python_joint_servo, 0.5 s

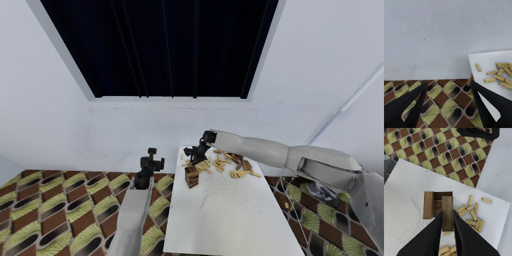R joints -71 -31 90 88 -23 -25 61, 555 59 185, -18 46 -87, 93 37 0, 21. L joints -8 10 4 -116 1 46 1, 581 303 187, 89 8 -46, 1 -99 -15, 89. Torso joints -485. Base. Camera 154 61 769, 79 1 -61, 1 -100 0
right.servo_j([-1.243, -0.545, 1.564, 1.529, -0.395, -0.429, 1.070])
right.gripper.move(0.021)
left.servo_j([-0.142, 0.182, 0.064, -2.024, 0.025, 0.796, 0.023])
left.gripper.move(0.089)
torso.move(-0.485)
base.move(0.000, 0.000, 0.000)

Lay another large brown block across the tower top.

right.servo_j([-1.237, -0.521, 1.564, 1.512, -0.397, -0.436, 1.050])
right.gripper.move(0.000)
